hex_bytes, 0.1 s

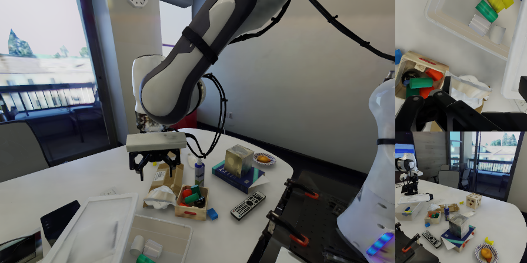R -127 318 405, -3 100 -2, -97 -3 -24, 82. Camera 590, 0 37 93, 100 0 0

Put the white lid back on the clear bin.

89B9187F47F47F68420DC
